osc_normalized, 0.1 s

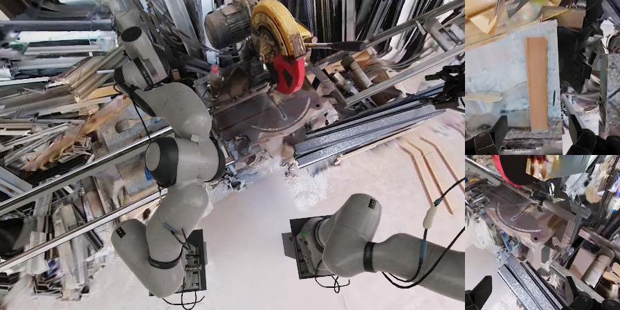R 429 -630 387, 36 61 -71, 86 -50 0, 89. L 675 296 151, 3 -1 -100, 32 -95 2, 76. Camera 25 39 1195, 29 -2 -96, -11 -99 -1

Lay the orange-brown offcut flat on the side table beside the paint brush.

[0.000, 0.000, 0.000, 0.000, 0.000, 0.000, -0.99, 0.001, 0.001, -0.004, 0.000, 0.000, 0.000, -0.70]
